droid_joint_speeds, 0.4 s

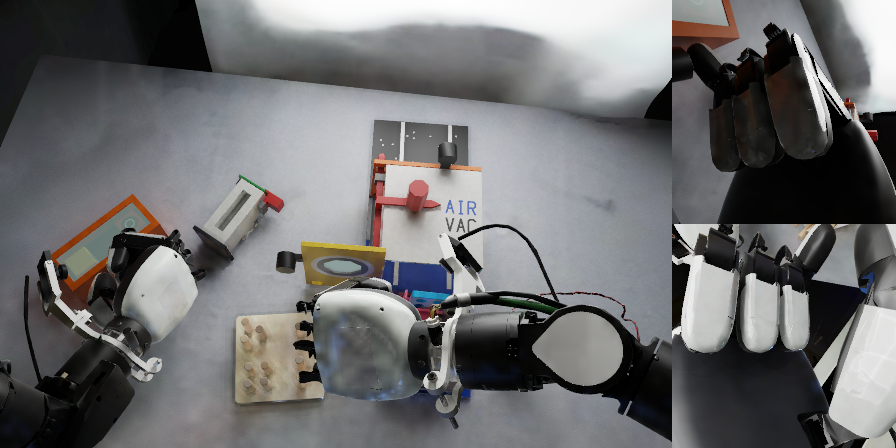R joints -17 -63 42 -122 29 8, 303 13 143, -17 -1 -99, 12 -99 -1, 16, tips 47 92 66, 49 50 70, 28 75 5, 41 72 -10, 52 72 -28. L joints 81 -59 43 -37 -75 154, 350 333 48, 28 42 -86, 83 -56 0, 36, tips 35 -102 74, 36 -39 76, 22 -73 10, 36 -72 -4, 50 -71 -18. Camera 163 20 731, 40 9 -91, 21 -98 0

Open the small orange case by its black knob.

[0.00, 0.00, 0.00, 0.00, 0.00, 0.00, 0.78, 0.000, 0.000, 0.000, 0.000, 0.000, 0.000, 0.000, 0.000, 0.000, 0.000, 0.000, 0.000, 0.000, 0.000, 0.000, 0.00, 0.00, 0.00, 0.00, 0.00, 0.00, 0.71, 0.001, 0.006, -0.002, 0.001, -0.007, -0.002, 0.000, 0.000, 0.000, 0.000, 0.000, 0.000, 0.000, 0.000, 0.000]
